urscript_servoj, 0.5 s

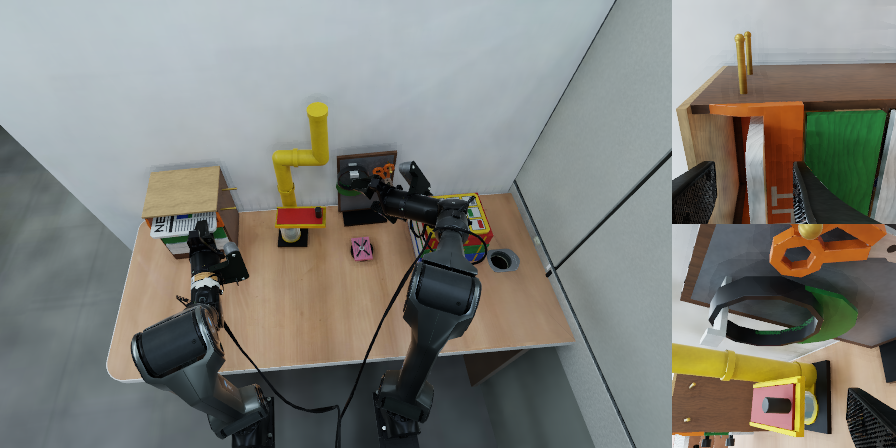R joints -26 104 -67 79 63 -45, 439 -131 192, 61 69 -39, 1 -50 -87, 99. L joints 20 93 -22 15 -63 84, 382 251 171, 99 15 -8, -8 -1 -100, 44. Camera -118 -34 916, 55 -2 -83, -7 -100 -2
servoj([-0.4592, 1.8234, -1.1731, 1.3703, 1.1051, -0.7797]) # right
rq_move(1) # right
servoj([0.3484, 1.6237, -0.3791, 0.2606, -1.0984, 1.4720]) # left
rq_move(143) # left

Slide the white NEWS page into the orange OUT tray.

servoj([0.5280, 1.3770, -0.4255, 0.6450, -0.6566, 1.1590]) # left
rq_move(236) # left
